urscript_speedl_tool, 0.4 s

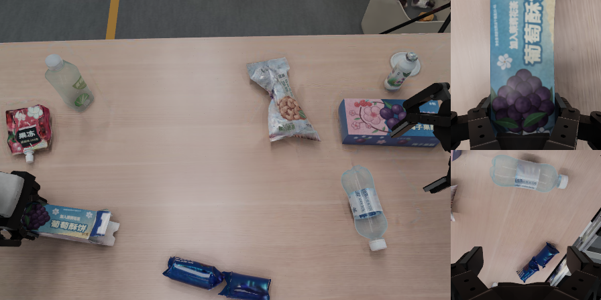R 275 511 210, -38 91 -15, 35 -1 -94, 85. L -380 727 174, 16 99 -2, -13 1 -99, 53. Camera 772, 0 91 41, 100 1 0

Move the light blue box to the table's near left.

speedl(in_tool([0.000, 0.000, 0.000, 0.00, 0.00, 0.00]), a=5) # right
rq_move(0) # right
speedl(in_tool([0.000, 0.000, 0.002, 0.00, 0.00, -0.01]), a=5) # left
rq_move(0) # left
